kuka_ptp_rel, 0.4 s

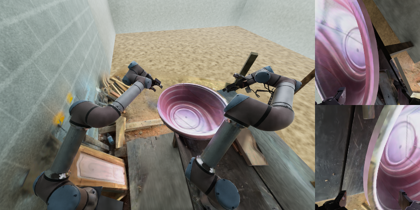R joints 46 -47 50 -74 -54 -68, 712 -664 235, 23 60 -77, -38 78 50, 88. L joints 61 -33 35 -107 -132 -8, 762 -89 230, -15 -69 -71, 38 62 -69, 88. Camera -57 -57 926, 67 -1 -74, -3 -100 -1

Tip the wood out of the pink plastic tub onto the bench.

END
